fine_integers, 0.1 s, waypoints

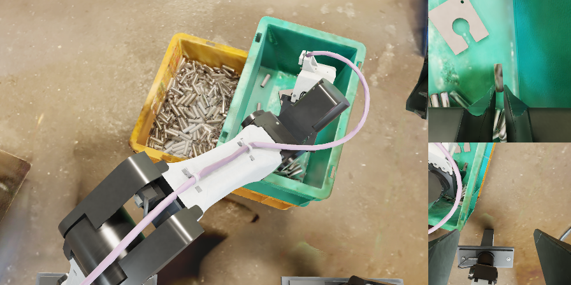R 275 -273 511, 46 2 -89, 2 -100 -1, 87. L 323 -161 227, 49 -39 -77, -38 -90 21, 9. Camera 104 8 907, 27 1 -96, 2 -100 -1
27490,-27279,51078,-30367,-308,-7458,8700,32329,-16108,22690,26503,-4439,8370,895

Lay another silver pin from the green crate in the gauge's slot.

27506,-27278,51086,-30364,-309,-7469,8700,35896,-15720,24402,26859,-76,9190,0
